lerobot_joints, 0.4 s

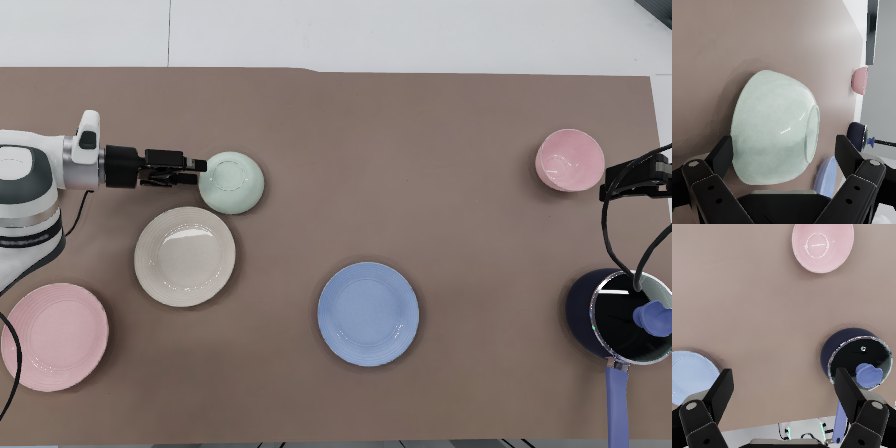R joints -4 1 7 -92 -3 94 13, 566 -377 328, 2 -4 -100, -15 -99 3, 88. L joints 15 34 -17 -98 -59 116 34, 675 256 61, 8 -86 -50, 2 -50 86, 88. Camera 459 6 755, 17 -2 -99, 0 -100 2
{"right_j1.pos": -4.3, "right_j2.pos": 0.8, "right_j3.pos": 6.8, "right_j4.pos": -92.1, "right_j5.pos": -2.7, "right_j6.pos": 94.0, "right_j7.pos": 12.7, "right_grip.pos": 100, "left_j1.pos": 14.8, "left_j2.pos": 34.1, "left_j3.pos": -17.5, "left_j4.pos": -98.4, "left_j5.pos": -58.7, "left_j6.pos": 116.1, "left_j7.pos": 34.4, "left_grip.pos": 100}

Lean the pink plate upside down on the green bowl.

{"right_j1.pos": -4.3, "right_j2.pos": 0.8, "right_j3.pos": 6.8, "right_j4.pos": -92.1, "right_j5.pos": -2.7, "right_j6.pos": 94.0, "right_j7.pos": 12.7, "right_grip.pos": 100, "left_j1.pos": 9.2, "left_j2.pos": 23.6, "left_j3.pos": -13.9, "left_j4.pos": -96.6, "left_j5.pos": -41.1, "left_j6.pos": 115.6, "left_j7.pos": 15.0, "left_grip.pos": 100}
